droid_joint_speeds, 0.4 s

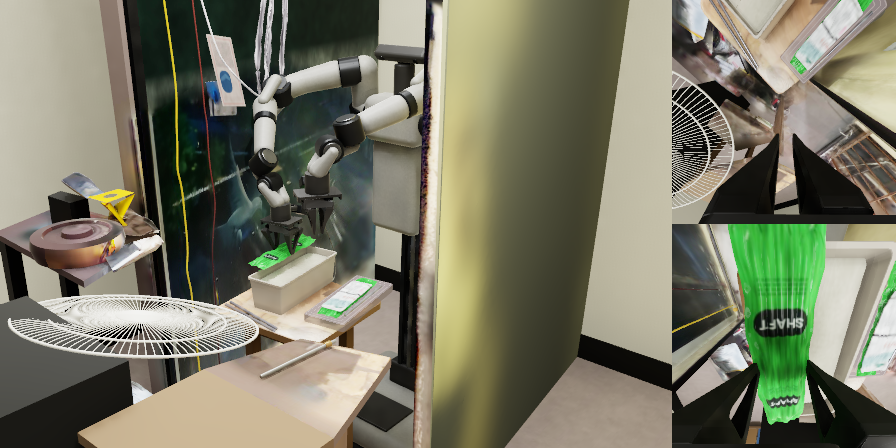R joints -75 36 -91 -87 -45 -44 -40, 381 -109 116, -2 5 -100, -15 99 6, 54. L joints -92 28 -88 -56 12 -16 -74, 536 166 288, 0 1 -100, -83 56 0, 16. Camera 1645 1198 853, -71 -62 -34, -66 75 0

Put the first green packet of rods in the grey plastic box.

[0.04, -0.24, 0.05, 0.09, 0.13, 0.06, -0.16, 0.85, 0.00, 0.00, 0.00, 0.00, 0.00, 0.00, 0.00, 0.82]
